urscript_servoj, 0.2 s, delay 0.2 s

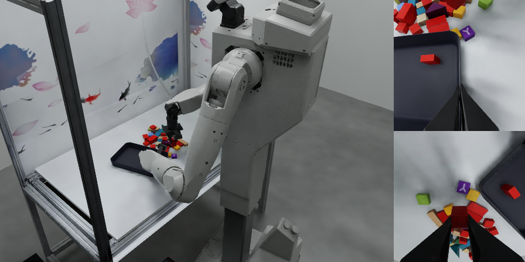R joints -33 -35 69 88 45 1 74, 473 -105 82, -1 0 -100, 62 78 -1, 28. L joints 5 31 -40 -85 -14 12 44, 446 66 31, 17 -61 -78, -99 -12 -12, 3. Torso joints -135. Base. Camera -518 1279 1311, 43 -71 -56, -86 -52 0
servoj([-0.5763, -0.6177, 1.2085, 1.5404, 0.7890, 0.0124, 1.2912]) # right
rq_move(174) # right
servoj([0.0836, 0.5387, -0.6895, -1.4805, -0.2437, 0.2025, 0.7745]) # left
rq_move(247) # left
set_torso([-0.135])
set_base([0.000, 0.000, 0.0000])

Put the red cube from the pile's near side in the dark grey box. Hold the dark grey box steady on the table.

servoj([-0.6108, -0.4890, 1.1712, 1.4037, 0.7762, -0.0940, 1.3163]) # right
rq_move(203) # right
rq_move(255) # left
set_base([0.000, 0.000, -0.0006])
